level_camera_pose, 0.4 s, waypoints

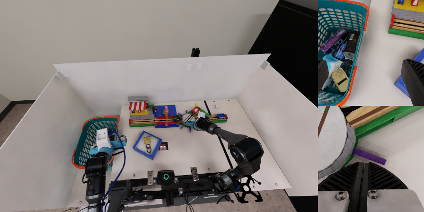R 275 828 442, 14 90 40, 93 2 -37, 0. L -267 641 264, -16 71 69, 97 -1 23, 90. Camera 866, -1 79 62, 100 1 0
R569707361514590540593502463000 L433660316484571569597499523090

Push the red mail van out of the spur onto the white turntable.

R571695366506590544599500488030
